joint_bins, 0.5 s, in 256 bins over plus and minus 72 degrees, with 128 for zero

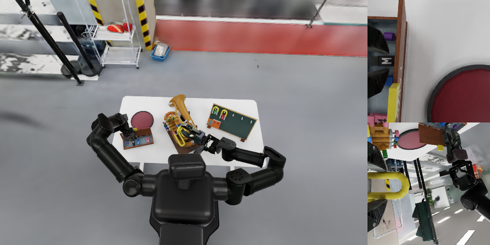R joints -58 -64 89 -134 18 13 -8, 409 39 290, 52 85 -10, 25 -4 97, 45. L joints 63 134 14 -80 158 35 19, 406 423 36, 0 0 -100, 33 -94 0, 26. Camera -147 -10 1415, 47 3 -88, 5 -100 -1

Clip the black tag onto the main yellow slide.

128 128 128 128 128 128 128 86 132 129 129 131 128 127 126 63
